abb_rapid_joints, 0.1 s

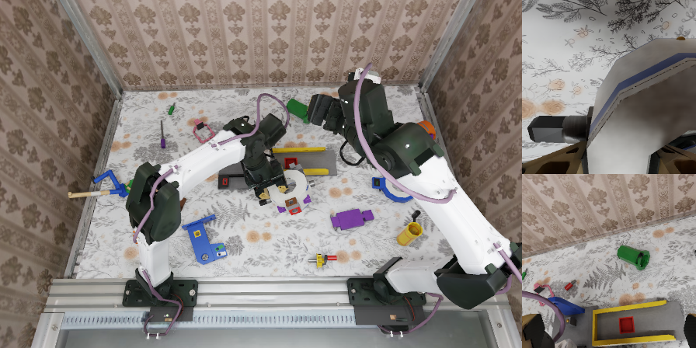R joints 36 74 93 -52 23 35, 323 -148 381, 85 14 -50, -3 -95 -31, 82. L joints -43 110 96 -68 21 -58, 245 -12 130, -18 -35 -92, 25 -92 30, 32. Camera -158 1 948, 49 3 -87, 0 -100 -3
T_ROB_R: MoveAbsJ [36.3,74.0,92.9,-51.6,23.1,35.5], vmax, fine, tool0;
T_ROB_R: g_MoveTo 82.2;
T_ROB_L: MoveAbsJ [-42.8,110.2,95.9,-67.5,21.2,-58.4], vmax, fine, tool0;
T_ROB_L: g_MoveTo 31.6;

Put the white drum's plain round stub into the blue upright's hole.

T_ROB_R: MoveAbsJ [46.3,70.2,85.2,-42.6,36.7,44.5], vmax, fine, tool0;
T_ROB_R: g_MoveTo 81.9;
T_ROB_L: MoveAbsJ [-38.9,105.8,99.1,-68.4,29.1,-63.2], vmax, fine, tool0;
T_ROB_L: g_MoveTo 0.0;
